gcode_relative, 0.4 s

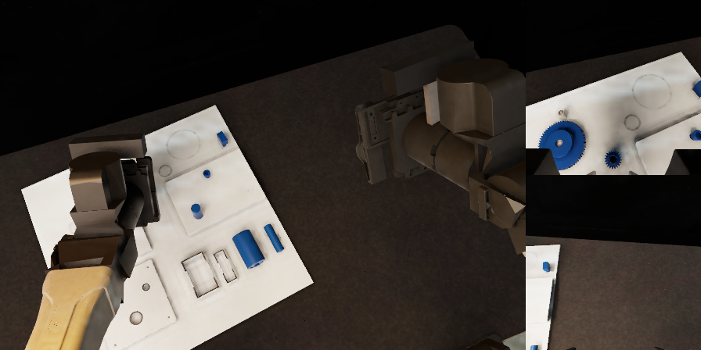R 333 -248 220, 74 0 -67, 0 -100 1, 73. L 455 97 69, 68 -23 -69, -32 -95 0, 31. Camera 162 16 756, 34 -16 -93, -40 -92 1

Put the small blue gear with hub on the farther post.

T2 G91 G1 X6.7 Y-2.8 Z0.5 A1.2 B3.1 C0.0 S30.7
